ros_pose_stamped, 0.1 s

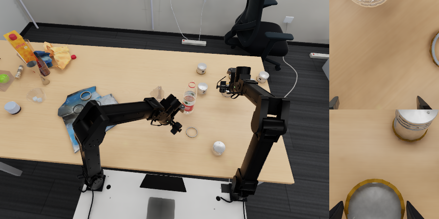R 524 -316 57, 64 -2 -77, -2 -100 0, 58. L 291 -4 46, 30 -27 -91, -67 -74 0, 72. Camera -158 1 867, 54 3 -84, 6 -100 1
right_pose: {position: {x: 0.5242, y: -0.3165, z: 0.0567}, orientation: {x: 0.941, y: -0.009, z: 0.338, w: 0.005}}
right_gripper: {position: 0.0581}
left_pose: {position: {x: 0.2914, y: -0.0038, z: 0.0460}, orientation: {x: 0.912, y: -0.352, z: 0.196, w: 0.075}}
left_gripper: {position: 0.0722}

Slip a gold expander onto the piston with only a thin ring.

right_pose: {position: {x: 0.5242, y: -0.3163, z: 0.0505}, orientation: {x: 0.957, y: -0.009, z: 0.291, w: 0.006}}
right_gripper: {position: 0.0451}
left_pose: {position: {x: 0.3029, y: 0.0274, z: 0.0508}, orientation: {x: 0.926, y: -0.311, z: 0.204, w: 0.069}}
left_gripper: {position: 0.0724}
